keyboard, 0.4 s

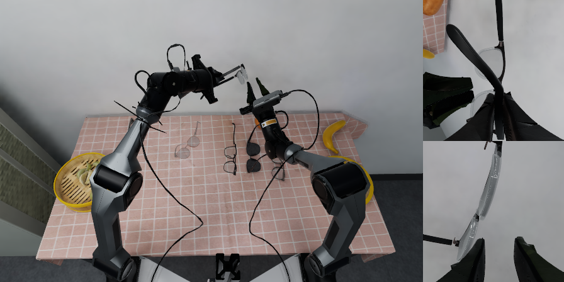R 132 593 623, -28 -32 91, 86 -49 10, 25. L 16 548 604, 62 47 62, -36 -54 76, 8. Camera 923, -1 83 56, 100 1 0

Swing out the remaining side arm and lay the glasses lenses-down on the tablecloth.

R> d23 r19 s34 k1 L> a41 r18 i9 q3 j7 x4
